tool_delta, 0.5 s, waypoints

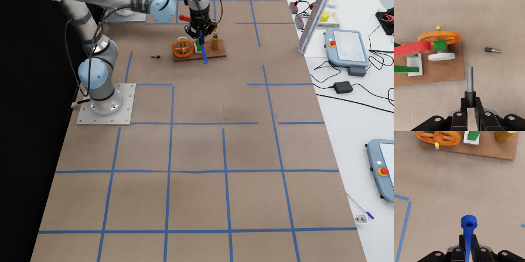R 18 749 899, 6 100 6, 97 -7 24, 11. L -146 764 1196, 2 98 -22, -100 1 -6, 13. Camera 1018, 0 86 51, 100 0 0

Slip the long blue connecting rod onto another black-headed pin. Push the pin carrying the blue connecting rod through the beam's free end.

R667428525500578511489 L518495488501502491487
